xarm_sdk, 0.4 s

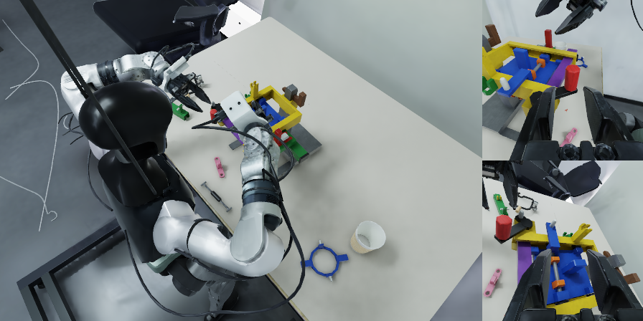R 278 -11 292, 49 80 -35, 83 -29 48, 33. L 224 94 259, 23 -94 -24, -97 -24 0, 28. Camera -35 -357 824, 34 40 -85, 76 -65 0
right.set_servo_cartesian([278.5, -10.9, 292.4, 126.0, -53.5, 118.2])
right.set_gripper_position(345)
left.set_servo_cartesian([224.4, 94.3, 258.6, 180.0, -76.0, -76.1])
left.set_gripper_position(290)

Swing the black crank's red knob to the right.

right.set_servo_cartesian([278.4, -10.9, 292.3, 126.0, -53.5, 118.3])
right.set_gripper_position(335)
left.set_servo_cartesian([221.1, 93.5, 259.4, 183.9, -80.9, -75.1])
left.set_gripper_position(297)
